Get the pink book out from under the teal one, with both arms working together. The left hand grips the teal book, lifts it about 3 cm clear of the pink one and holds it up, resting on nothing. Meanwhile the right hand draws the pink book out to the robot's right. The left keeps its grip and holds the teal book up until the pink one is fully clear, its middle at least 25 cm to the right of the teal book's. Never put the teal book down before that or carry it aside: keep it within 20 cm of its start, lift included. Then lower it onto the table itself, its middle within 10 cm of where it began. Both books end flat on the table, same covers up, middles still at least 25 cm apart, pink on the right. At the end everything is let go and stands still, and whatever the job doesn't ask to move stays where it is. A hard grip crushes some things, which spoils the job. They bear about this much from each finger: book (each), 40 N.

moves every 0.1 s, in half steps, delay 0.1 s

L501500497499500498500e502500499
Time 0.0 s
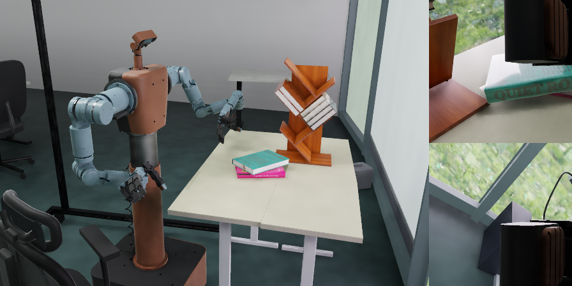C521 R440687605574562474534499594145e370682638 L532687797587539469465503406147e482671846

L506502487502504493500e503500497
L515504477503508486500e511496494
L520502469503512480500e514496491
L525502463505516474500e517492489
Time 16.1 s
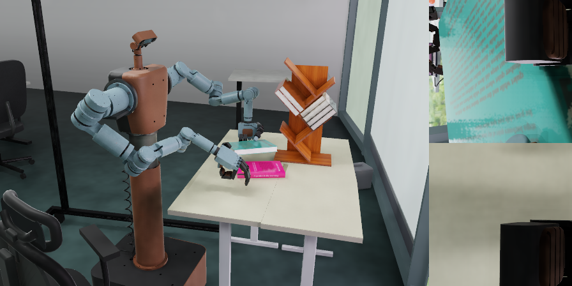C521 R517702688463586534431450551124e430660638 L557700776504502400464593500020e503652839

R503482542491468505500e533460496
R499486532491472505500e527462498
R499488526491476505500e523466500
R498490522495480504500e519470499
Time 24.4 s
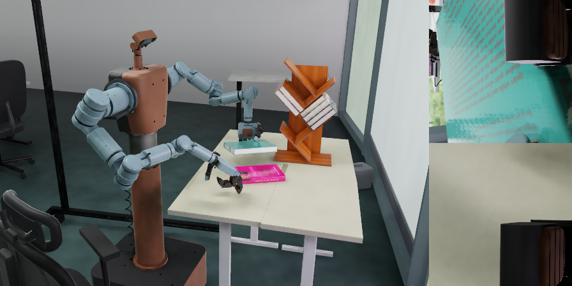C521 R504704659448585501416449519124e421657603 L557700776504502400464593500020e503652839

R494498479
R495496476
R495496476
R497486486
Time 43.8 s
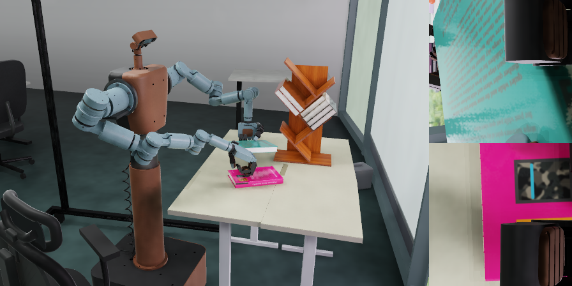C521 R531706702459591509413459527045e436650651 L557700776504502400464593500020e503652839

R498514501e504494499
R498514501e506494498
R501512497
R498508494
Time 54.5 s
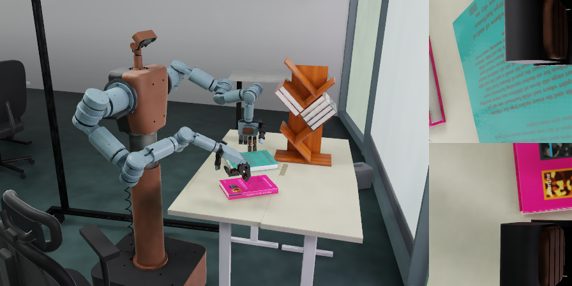C521 R515690660459591509413458527107e425655605 L556697759505544410466585540127e511640805

R497494497500500500507e498508507 L499492479506502500515
Re497510510 L499494485504500499507
R498496501503500501507 L500498504
R497494499500500500507 L502498516
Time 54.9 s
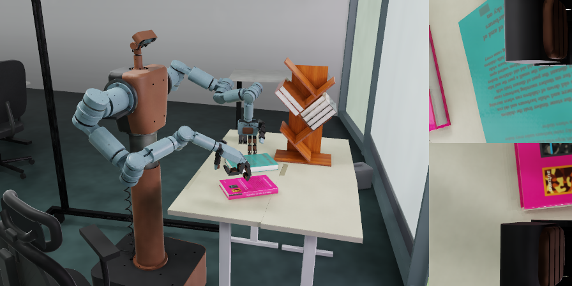C521 R514689659459591509413458527116e424656606 L556695756505547412468584543141e511638801

R497496499 L503500514e498514505
R497496499500500500508 L502498512e497514503
R497494499500500500507 L500494513
R497496499 L500496511
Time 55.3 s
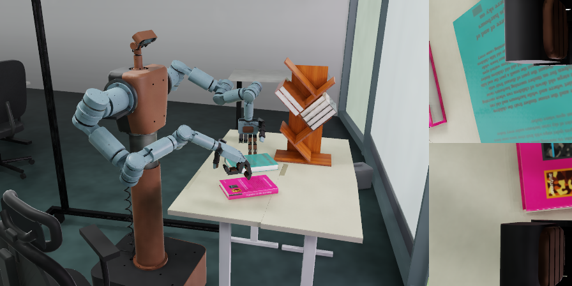C521 R514688659459591509413458527123e424656606 L556695759505547412468584543142e510640802

R497496499500500500507 L501494508
R497496499500500500507 L503490507
R497496499 L502490506
Re498508507 L500492504
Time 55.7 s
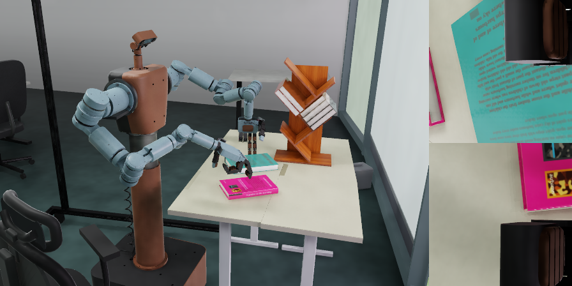C521 R513687659459591509413458527130e424656605 L556693761505547412467584543142e511640804

R499498498500500500508e499508509 L501492504
R498496501503502501508 L501492504
L500492504
R500498500 L501494504
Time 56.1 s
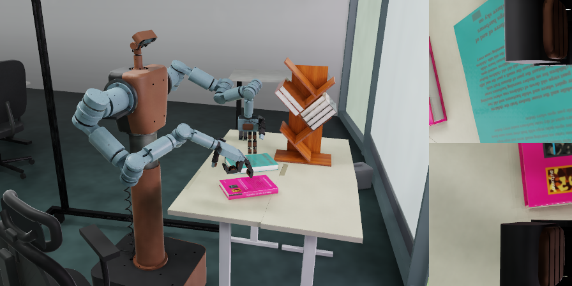C521 R513686658459591509413458528136e424656606 L556692762505547412467584543142e511639805

R499498498 L501494502
R497498499 L501494502
L501496502
R500498500500498500507 L501496502
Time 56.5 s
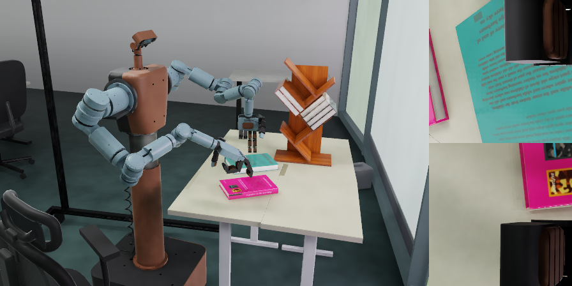C521 R513686658459591509413458527136e424657606 L556691762505547412467584543142e512639806

R500498500500500500507 L501496502
Re498506507 L501496502
R498498501 L501496502
L501496502e496506495
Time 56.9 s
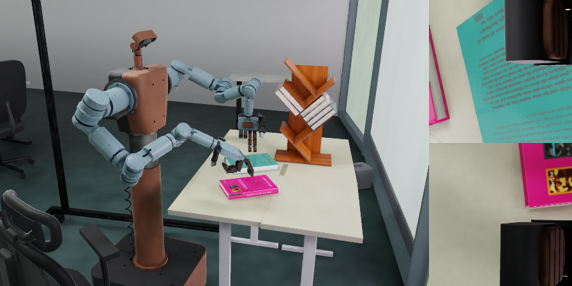C521 R513685658459591509413458528142e424657606 L556690762505547412467584543142e512639806

R499498498 L499496503e496506495
L501496502
R497498499 L501496502
L501496502
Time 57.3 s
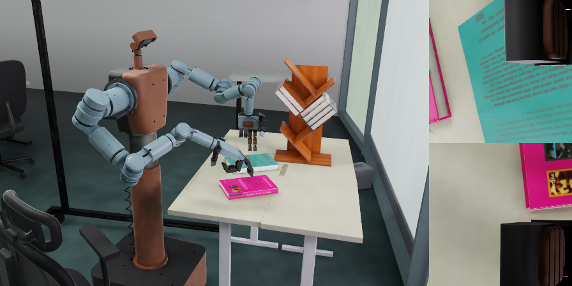C521 R512685658459591509413458527142e424657606 L556689763505547412468584543142e512639806

L501496502
hold
hold
hold
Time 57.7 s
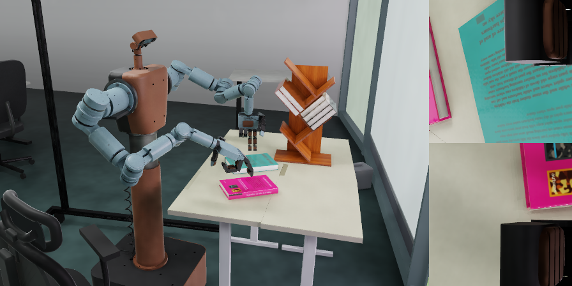C521 R512685658459591509413458527142e424657606 L556688763505547412467584543142e512639806

hold
hold
hold
hold
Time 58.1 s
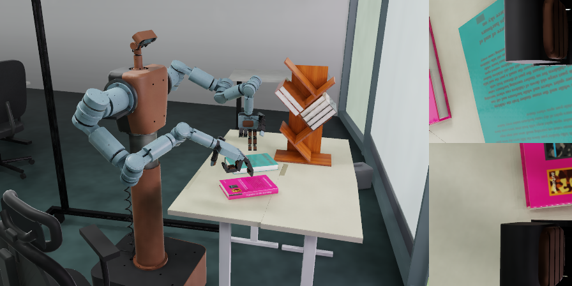C521 R512685658459591509413458528142e424657606 L556688763505547412467584543142e512639806

hold
hold
hold
hold
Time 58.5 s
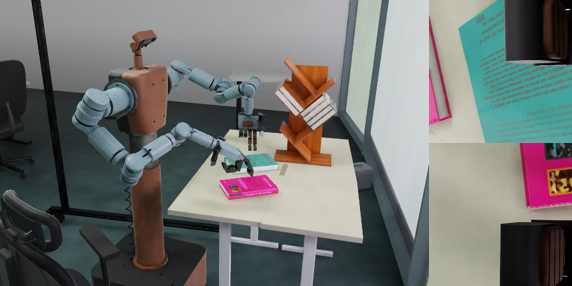C521 R512685658459591509413458528142e424657606 L556688763505547412467584543142e512639806

hold
hold
hold
hold
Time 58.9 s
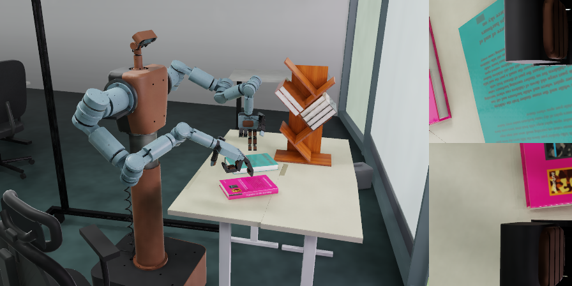C521 R512685658459591509413458528142e424657606 L556688763505547412467584543142e512639806

done
